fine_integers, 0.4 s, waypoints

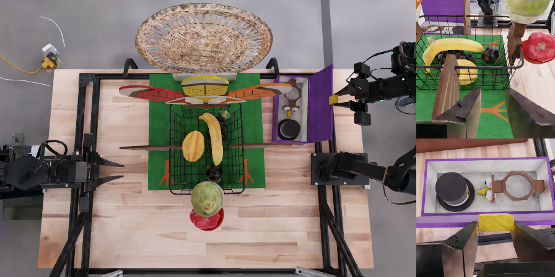R 219 -420 191, 5 50 -86, 100 -8 0, 26. L -3 221 307, 0 -88 -48, -100 0 0, 19. Camera -2 -3 920, 13 -1 -99, 0 -100 1
21890,-41981,19059,-20105,-18514,-5502,2600,-312,22062,30711,15646,-15649,9306,1934

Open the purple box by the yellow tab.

21786,-42855,18733,-20021,-18422,-5549,2242,-321,22050,30689,15658,-15650,9307,1920
